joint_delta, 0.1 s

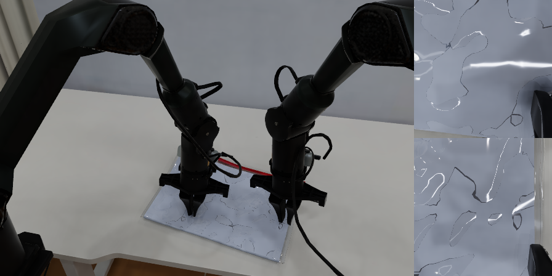R joints 39 133 -69 -3 37 59, 270 -98 56, -8 -10 -99, -27 -96 12, 9. L joints -37 137 -69 7 28 -43, 278 98 21, -7 5 -100, -1 -100 -5, 0. Camera -227 -35 635, 77 15 -62, 20 -98 0

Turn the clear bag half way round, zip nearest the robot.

R562487543511477567499 L507511499510489498500
